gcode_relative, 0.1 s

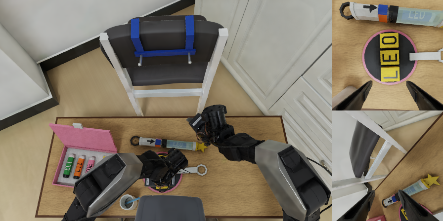R 454 -76 489, 53 40 -75, -50 -57 -66, 47. L 265 39 371, 1 0 -100, 4 -100 0, 67. Camera 160 -1 1276, 41 3 -91, 2 -100 -2

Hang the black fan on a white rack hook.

T1 G91 G1 X-8.8 Y-1.1 Z-8.7 A1.4 B3.4 C-1.7 S45.7
T2 G91 G1 X-0.7 Y-0.3 Z-2.3 A0.1 B0.1 C0.1 S66.9
